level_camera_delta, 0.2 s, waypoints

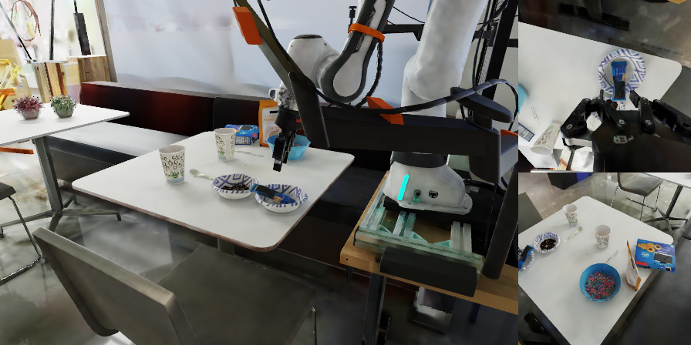R 60 346 906, -16 98 7, -33 1 -95, 64. Camera 464, 0 38 93, 100 0 0

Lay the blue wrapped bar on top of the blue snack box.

R498517484500499503499
